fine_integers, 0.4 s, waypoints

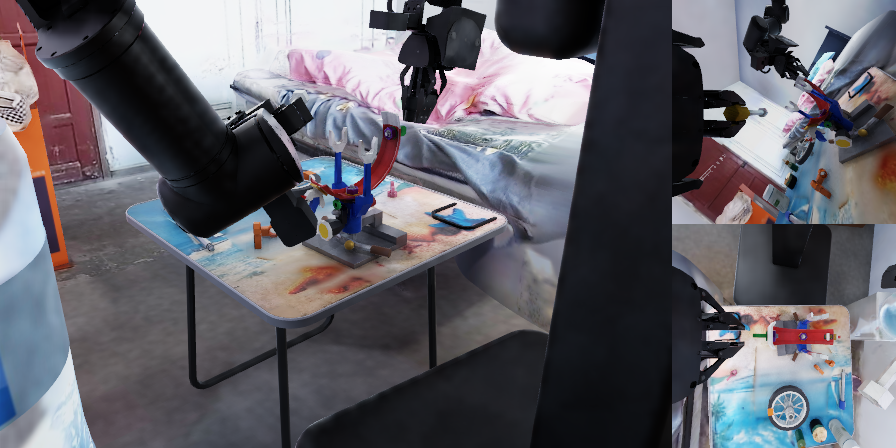R 338 -139 212, 1 19 -98, 100 -4 0, 17. L 338 158 253, 63 -78 1, 67 53 -51, 24. Camera -349 657 461, 69 -61 -40, -66 -75 0
33763,-13948,21201,-21659,-20721,-2078,1684,33819,15804,25323,2917,16449,-11100,2369

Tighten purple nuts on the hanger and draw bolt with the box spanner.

33945,-15911,19471,-21854,-20922,-1741,1792,32660,16224,25393,-201,17554,-9999,0
